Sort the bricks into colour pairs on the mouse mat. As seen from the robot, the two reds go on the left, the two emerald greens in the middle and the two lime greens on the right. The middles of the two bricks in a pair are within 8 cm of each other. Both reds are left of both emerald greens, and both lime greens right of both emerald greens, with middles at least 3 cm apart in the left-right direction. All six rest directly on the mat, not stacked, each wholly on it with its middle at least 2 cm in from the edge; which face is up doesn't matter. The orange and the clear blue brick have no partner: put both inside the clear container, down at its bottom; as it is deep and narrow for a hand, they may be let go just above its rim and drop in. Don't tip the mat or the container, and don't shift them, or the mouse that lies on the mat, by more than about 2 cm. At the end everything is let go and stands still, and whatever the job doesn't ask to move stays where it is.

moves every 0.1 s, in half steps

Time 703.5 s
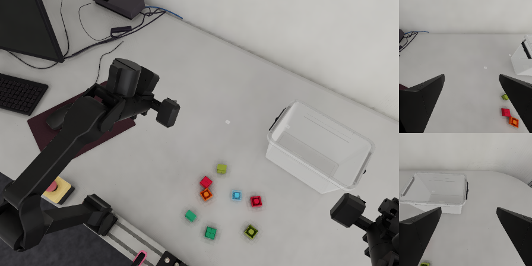C564 R601650278542563565584500445087 L478653355544565563583497444086

R494504509498496501500
R478518533492488503500
R454536562485476507500
R424558587479464508500
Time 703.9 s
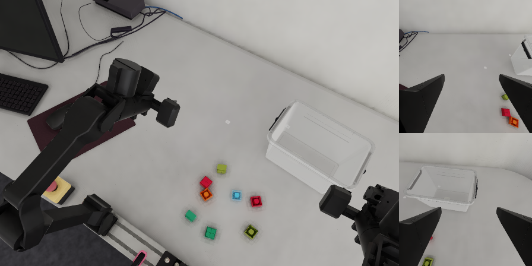C564 R594656287533569565589499455087 L478653355544565563583497444086

R394576603472454508500
R363592609466446507500
R334608600464440506500
R311618582462438503500
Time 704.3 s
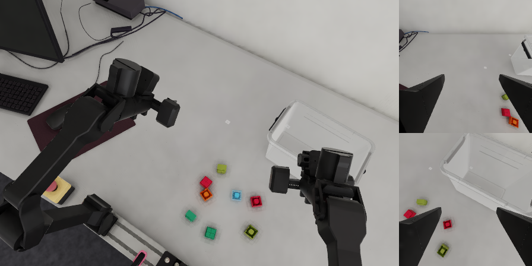C564 R565675307506584554600497493087 L478653355544565563583497444086

R295624556462438500500
R293626527463440497500
R305624501465442493500
R324612482469448491500
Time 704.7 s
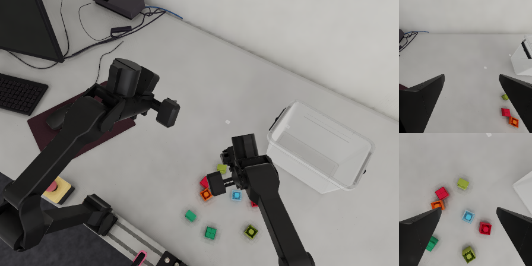C564 R525701311491595529594498535087 L478653355544565563583497444086

R353596468474456492500
R396572468481468493500
R439542477491480496500
R478516490496494498500
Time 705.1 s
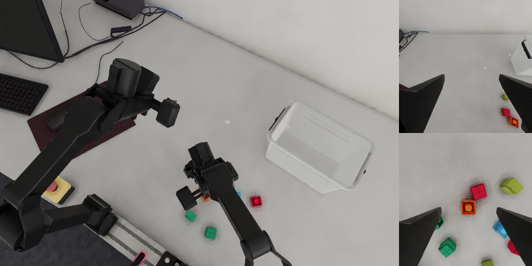C564 R506714306490598516585500553087 L478653355544565563583497444086

R497504499
hold
hold
hold
hold
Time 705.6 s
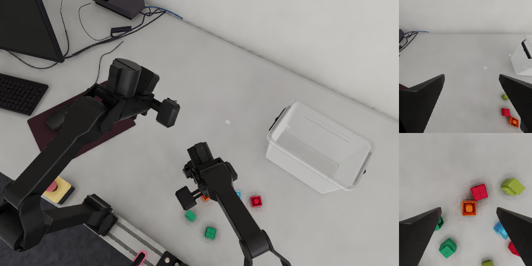C564 R506714306490598516585500553087 L478653355544565563583497444086

R502510499500498500468
R504522495500496500468
R504532491498496501482
R503530493
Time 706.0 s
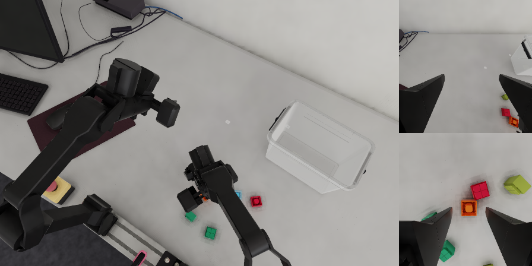C564 R507718305490598516584500554054 L478653355544565563583497444086

R503530493500498500500
R501524494
R501524497
R500526500
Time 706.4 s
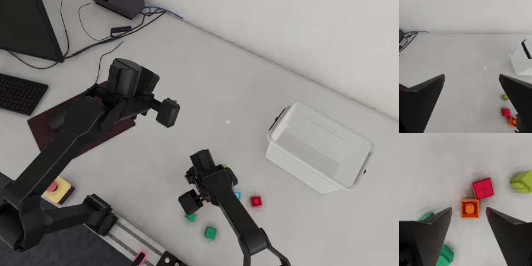C564 R507723304490598516584500554053 L478653355544565563583497444086

R500532500
R500530500
R498528501
R498520501
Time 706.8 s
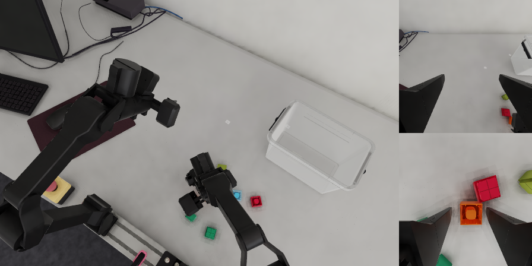C564 R507729304490598516584500554053 L478653355544565563583497444086

R500508500500498500460
R500502500500498500460
R499502498500498500474
R499502498500500500488
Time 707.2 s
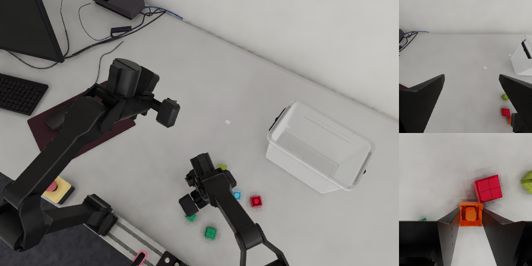C564 R507729304490598516584500555026 L478653355544565563583497444086

R500500500500500500489
R500500500500500500489
hold
R499488498
R501476497
R500470500
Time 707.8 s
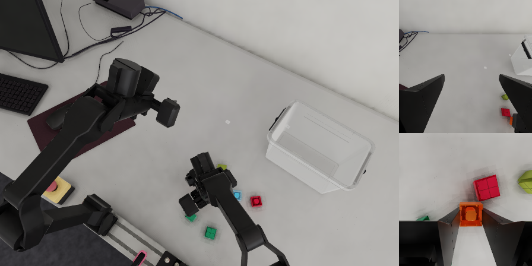C564 R507727304490598516584500555026 L478653355544565563583497444086

R500468500
R500470500
R500468500
R500468500
